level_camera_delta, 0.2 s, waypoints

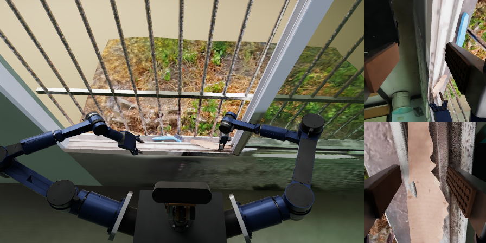R 277 1172 609, 0 100 0, -14 0 -99, 50. L -214 1036 521, 40 90 18, 1 -20 98, 51. Camera 1216, 2 83 56, 100 -2 0

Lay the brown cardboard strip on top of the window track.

R500491500500500500501 L500500500500500500502
